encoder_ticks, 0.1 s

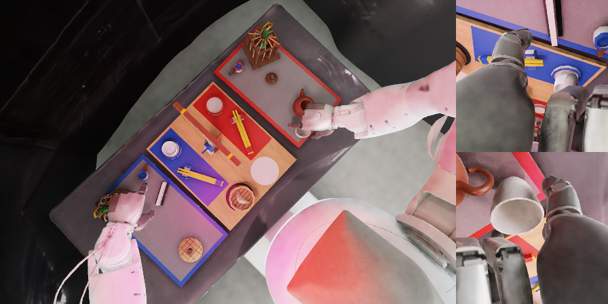R joints 137 -34 -104 122 -88 -41 -15, 313 -269 67, 0 0 -100, -95 -31 0, 72, tips -57 -54 201, -57 -142 201, -25 -78 96, -5 -80 91, 13 -87 81. L joints 126 -46 -69 84 -83 -11 21, 498 288 151, 0 0 -100, 90 -44 0, 62, tips -54 60 199, -54 133 199, -27 76 99, -5 79 94, 13 84 84. Camera 381 40 1010, 6 -6 -100, -69 -73 0
3604,1662,867,3440,1047,1586,1875,72,-57,-54,201,-57,-142,201,-25,-78,96,-5,-80,91,13,-87,81,3482,1524,1264,3004,1099,1928,2282,62,-54,60,199,-54,133,199,-27,76,99,-5,79,94,13,84,84

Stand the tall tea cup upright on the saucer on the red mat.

3608,1647,874,3438,1039,1602,1876,51,-53,-64,201,-51,-128,201,-25,-78,96,-5,-80,91,13,-87,81,3482,1524,1264,3004,1099,1928,2282,64,-54,61,199,-53,133,199,-27,76,99,-5,79,94,13,84,84
